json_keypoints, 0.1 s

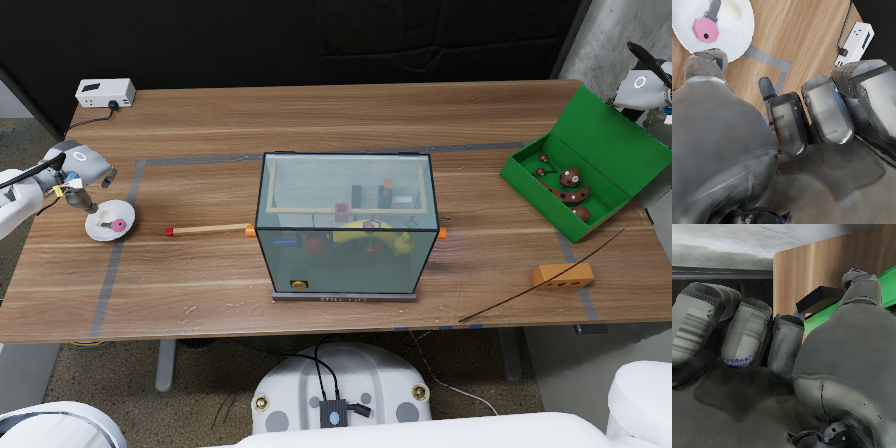R 632 -624 238, 38 -66 -64, -86 -50 1, 54, tips -68 -134 231, -66 -198 231, -28 -145 132, -7 -147 129, 13 -153 122. L 563 488 144, 18 47 -86, 97 -23 8, 39, tips -70 143 219, -70 193 220, -33 152 123, -12 153 120, 8 160 113. Camera 33 31 868, 51 -3 -86, -7 -100 0
{"right": {"points": [586.1, -543.9, 315.1, 663.4, -605.1, 237.4, 599.8, -642.0, 238.0], "thumb": [-67.7, -134.1, 231.2], "index": [-65.7, -197.9, 231.5], "middle": [-28.2, -145.2, 131.7], "ring": [-7.3, -147.0, 129.1], "little": [12.6, -153.1, 122.2]}, "left": {"points": [541.0, 431.2, 247.7, 591.3, 481.3, 146.6, 533.7, 494.9, 142.1], "thumb": [-69.9, 142.9, 218.7], "index": [-70.1, 193.2, 220.1], "middle": [-32.9, 152.3, 122.9], "ring": [-11.6, 153.3, 120.2], "little": [8.1, 159.7, 113.4]}}

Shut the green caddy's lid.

{"right": {"points": [585.9, -543.9, 314.9, 645.5, -615.4, 237.3, 617.5, -631.7, 237.6], "thumb": [-62.7, -144.2, 229.8], "index": [-61.4, -186.1, 230.4], "ring": [-7.3, -147.0, 129.2]}, "left": {"points": [541.2, 431.1, 247.7, 592.8, 480.9, 146.6, 532.3, 495.2, 142.0], "thumb": [-69.9, 143.2, 218.6], "index": [-69.9, 192.8, 220.0], "ring": [-11.6, 153.4, 120.1]}}
